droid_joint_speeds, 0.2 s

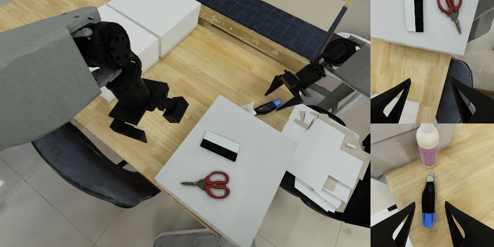R joints -35 -34 45 63 8 12 81, 596 -201 42, -20 54 -82, 93 36 0, 63. L joints 43 58 -62 -106 -7 12 78, 471 200 170, -15 -26 -95, -87 48 0, 88. Camera 277 169 578, 42 -10 -90, -8 -99 8

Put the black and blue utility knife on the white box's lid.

[-0.01, 0.07, 0.04, -0.12, 0.03, 0.05, -0.05, 0.30, 0.00, 0.00, 0.00, 0.00, 0.00, 0.00, 0.00, 0.02]
